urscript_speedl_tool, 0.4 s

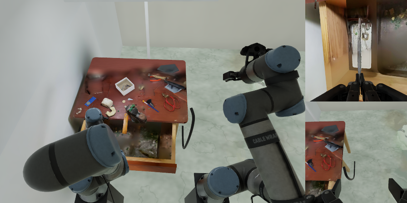R 353 629 535, 1 87 50, 100 2 -5, 88. L -379 1053 436, -28 96 -2, 96 28 -8, 5. Camera 1068, -2 83 56, 100 2 0

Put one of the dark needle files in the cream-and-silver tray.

speedl(in_tool([0.000, 0.000, 0.000, 0.00, 0.00, 0.00]), a=5) # right
rq_move(0) # right
speedl(in_tool([0.034, -0.015, 0.123, 0.00, 0.00, 0.00]), a=5) # left
rq_move(255) # left
